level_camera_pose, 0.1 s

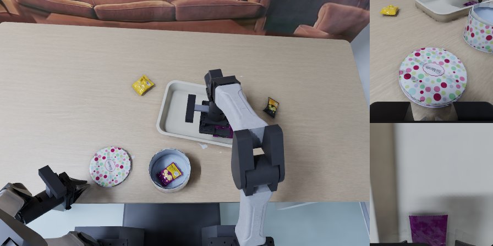R 161 806 345, 1 100 -2, 12 2 99, 71. L -310 821 140, 62 49 61, 71 -1 -71, 12. Camera 838, 2 91 41, 100 -2 0
R540702336501600498512502599071 L423705285562549561571499429012

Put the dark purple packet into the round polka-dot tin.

R540705335501600496512503599071 L423705285562549561570498429012
